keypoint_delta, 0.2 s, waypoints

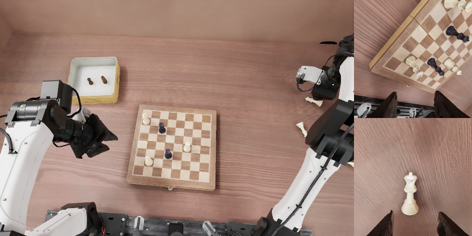R 499 736 445, 15 98 15, 44 -20 87, 36. L -189 639 225, 47 88 10, 67 -42 61, 36. Camera 809, 0 90 43, 100 0 0

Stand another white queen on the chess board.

R486507507521498483526497491 L500500500497502497503498503
